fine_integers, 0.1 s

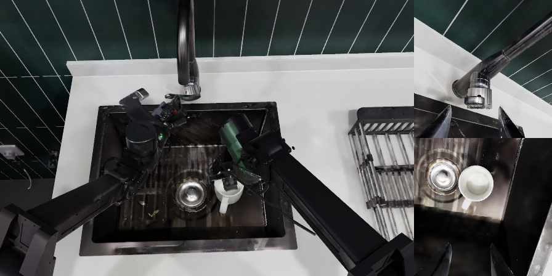R 359 -123 67, 22 3 -98, 17 -98 1, 39. L 540 43 116, 94 -28 -21, -6 -73 68, 47. Camera 67 -28 829, 46 -2 -89, -4 -100 0
35907,-12287,6664,-31001,-2726,-3432,3911,53956,4338,11576,19901,4856,14287,4732

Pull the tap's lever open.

35906,-12285,6658,-31007,-2741,-3435,4038,52275,5160,12634,19823,4899,14334,4816
